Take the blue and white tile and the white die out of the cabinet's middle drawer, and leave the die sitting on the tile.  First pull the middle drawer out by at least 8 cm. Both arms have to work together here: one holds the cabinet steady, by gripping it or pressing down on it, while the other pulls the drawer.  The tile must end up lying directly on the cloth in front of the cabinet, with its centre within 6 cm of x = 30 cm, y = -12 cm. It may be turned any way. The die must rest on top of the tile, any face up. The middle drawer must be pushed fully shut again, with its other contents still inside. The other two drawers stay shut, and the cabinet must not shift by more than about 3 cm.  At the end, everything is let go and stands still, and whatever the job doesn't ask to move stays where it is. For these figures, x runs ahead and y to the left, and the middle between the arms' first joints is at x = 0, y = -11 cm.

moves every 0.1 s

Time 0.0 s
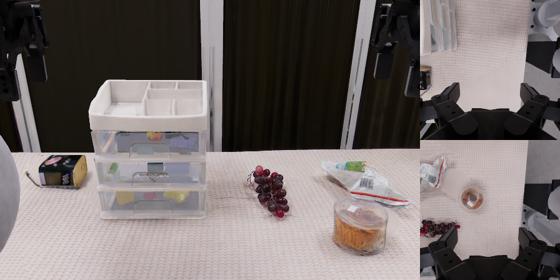C523 R563537378500600499502499400085e566453260 L437537376499600500503500400085e440452258

R490507505501494498500 L503501510500500500460
R480515510502488495500 L506503520500500500460
R471523515503485493500 L510505534500500500461
R470524516503484493500 L512506540499500500470
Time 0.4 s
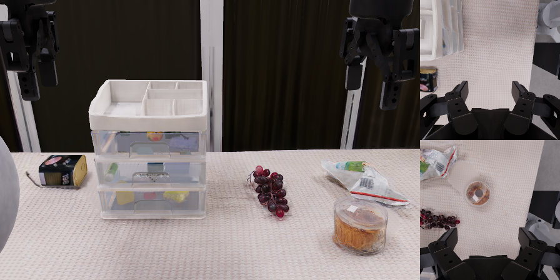C523 R554543382506600503520502402085e566451264 L439539385499600500503500400057e440449267

R472522516503484493500 L513505543500500500480
R471522515503484493500 L513504543500500500490
R471522515503484493500 L513505543
R471522515504484493500 L512505543499501499500
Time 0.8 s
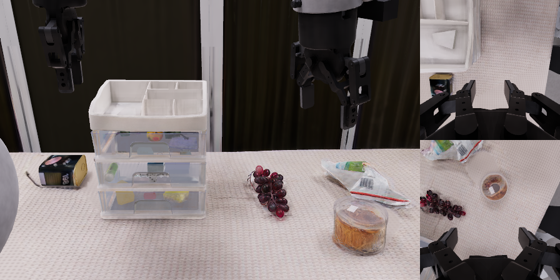C523 R542552388515598510543503410085e564448274 L444541402499600500502500400042e440445287

R472521515505484493500 L512505544
R471522514505483494500 L513505543
R473522512505484494500 L513505543
R473522512506484494500 L513505543
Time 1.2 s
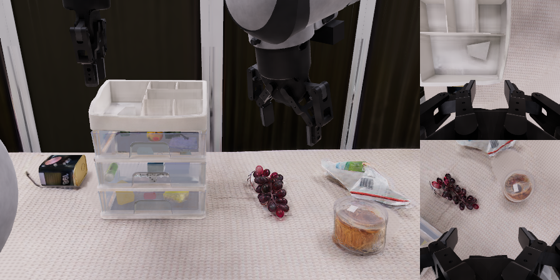C523 R530561393520596522565504424085e561446284 L449543420500600500501500400042e441446305

R472521512507485494500 L512505544
R473521512508485494500 L512505543
R474521512508485494500 L512505540
R474520511508485495500 L511504538500501500500
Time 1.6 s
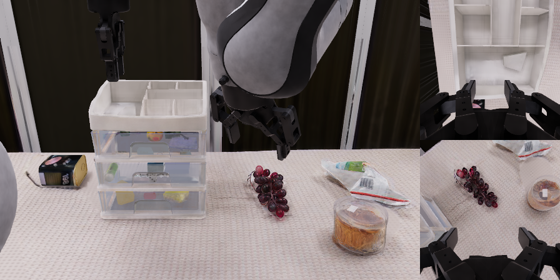C523 R518569397520591537581505442085e556446294 L453546437500600500501500400042e442451321

R474520510508485495500 L508503532
R474519510509485495500 L507503527
R474519510510485496500 L505502519
R473519510510485496500 L505502514
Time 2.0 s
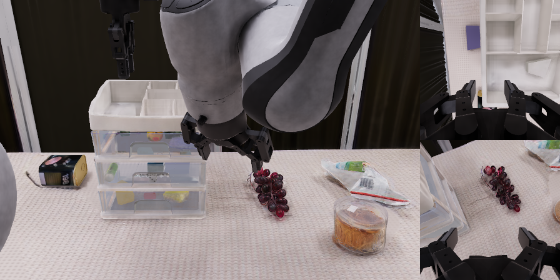C523 R507577400516584552593505463085e553447307 L456547447501600500501500400042e443455331

R474519509509485496500 L503501509
R474519509510485496500 L502501507
R473518508510485497500 L501501504
R473519507510485497500 L501501502
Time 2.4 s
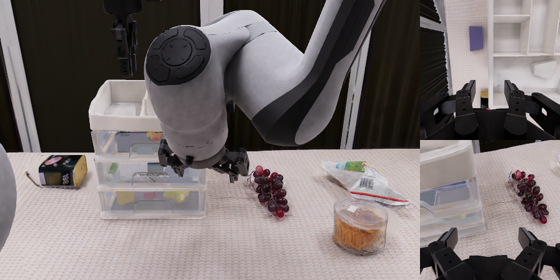C523 R496584403507575566599503485085e552450321 L457547450500600500501500400042e443456333

R476516507508487497500
R479514507507489497500
R487509504505492498500
R491506502504495499500
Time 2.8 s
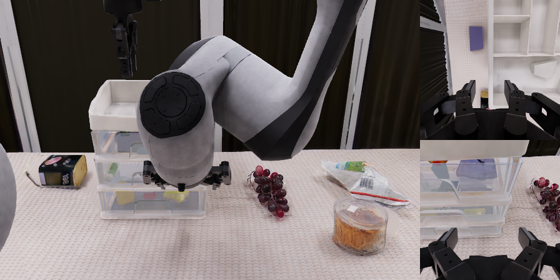C523 R489590405500569572600500500085e550454330 L457547450500600500501500400042e443456333

R496502501
R498501501
hold
hold
hold
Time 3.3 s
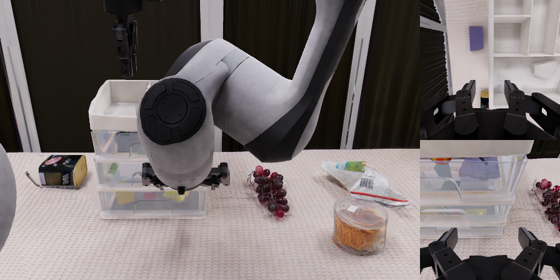C523 R489590405500568573600500501085e550455331 L457547450500600500501500400042e443456334

R499503506 L499508498500500500484
R499505513 L498516497500499500484
R499505515 L498519498500499500488
R499504513 L498515500
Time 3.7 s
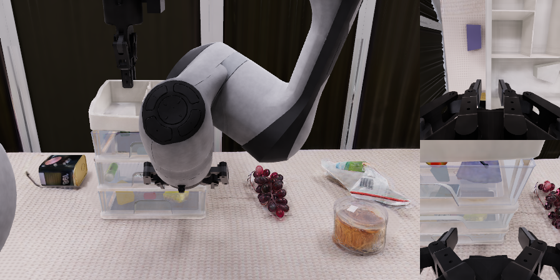C523 R489591409500568573600500500085e550456335 L456553449500600499502499400026e443457334

R499501507 L499507501
R499501505 L499504500
R500502503499499500460 L499503500501500500474
R500501502499499500460 L499503500501500500474
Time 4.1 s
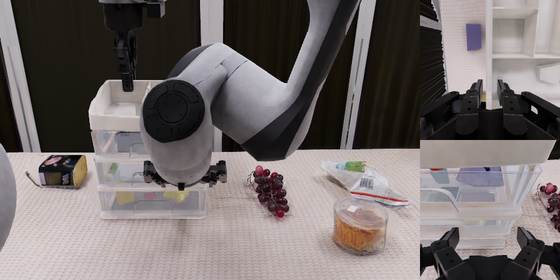C523 R488592411499568573600500501076e550457336 L456555449500600499501499400017e443457335

R500501501499500500460 L499502500500500500478
R500500500500500500460 L499500500500500500487
R500500500500500500460
R500500500500500500460 L499500500500500500495
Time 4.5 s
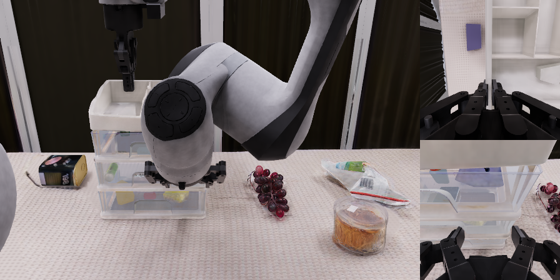C523 R488592411499568573600500501066e550457336 L456555449500600499501499400005e443457335

R500500493500500500460 L499500500500500500495
R500500486
R500500473
R500500467
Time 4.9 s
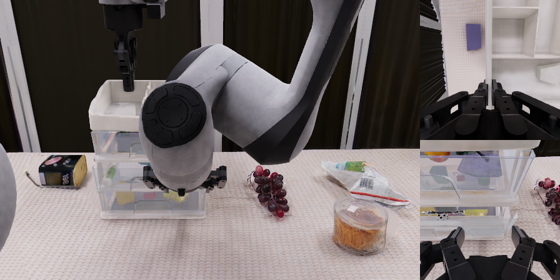C523 R488592405499568573600500501066e550456333 L456555449500600499501499400005e443457335

R500500465
R500500466
R500500467
R500500467
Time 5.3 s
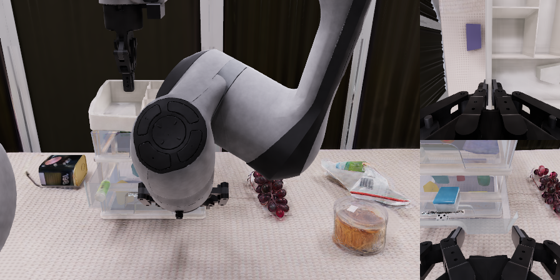C523 R489592392499568573600500501066e548452326 L456555449500600499501499400005e443457335

R499500472
R499499477
R499499485
R499499489
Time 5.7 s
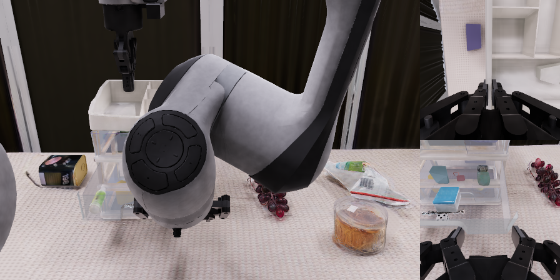C523 R489592383499569573600500501066e547451321 L456555449500600499501499400005e443457335

R499499495
R499499497
R499499499
R499499499
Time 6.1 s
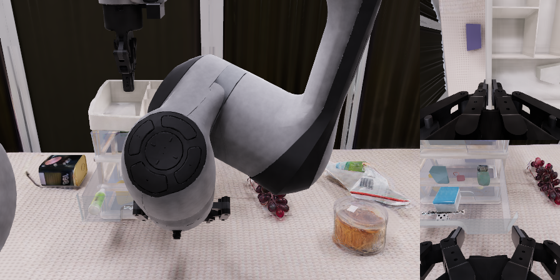C523 R489592383499569573600500501066e547451320 L456555449500600499501499400005e443457335

R499500498500500500519
R499500498500500500519
R499494489499500500519
R499488482499500500512
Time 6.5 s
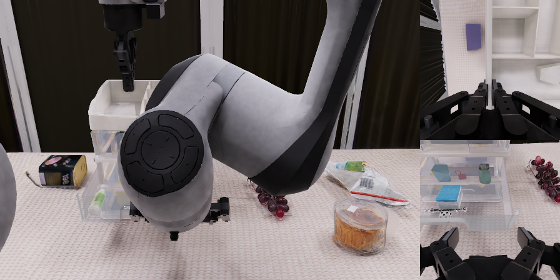C523 R488591380499569572600500501084e547450317 L456555449500600499501499400005e443457335

R496474487493500500500
R493466496487500500500
R489462510482500500469
R490467512482500499469
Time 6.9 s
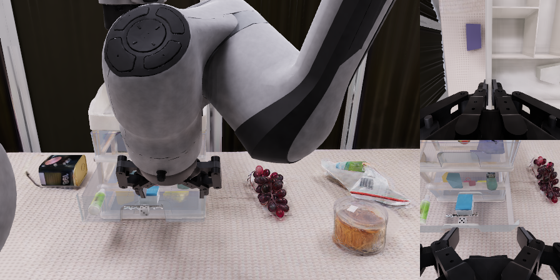C523 R484578379499580559600501501076e550447302 L456555449500600499501499400005e443457335

R485484516481500499473
R478490525480500500482
R476498534479500500492
R478506535479500499500
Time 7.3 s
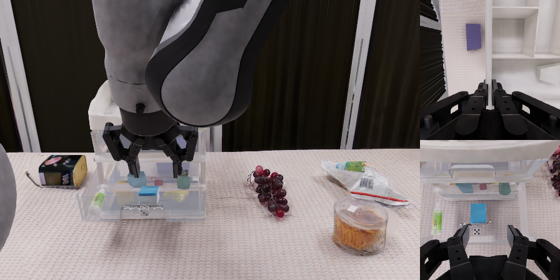C523 R476575390499594535600501501054e550448310 L456555449500600499501499400005e443457335

R484511523485500499500
R490514513489500500500
R497515504493500500500
R499511503495501500500
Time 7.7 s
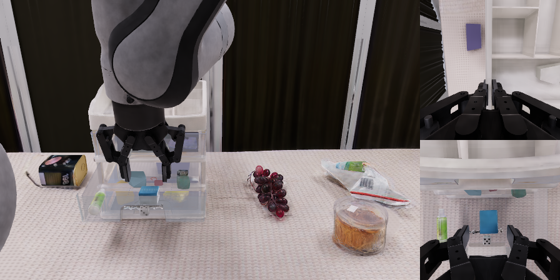C523 R472580394499598521600500500054e548452323 L456555449500600499501499400005e443457335

R501503503
hold
hold
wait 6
R500510503499498500500
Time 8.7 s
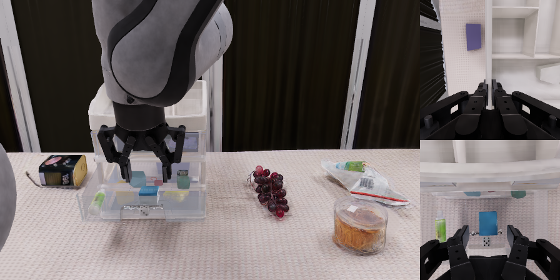C523 R472581395500598520600500500054e548452325 L456555449500600499501499400005e443457335

R501520505497496500500
R500524506497497500500
R499519506
R498509504
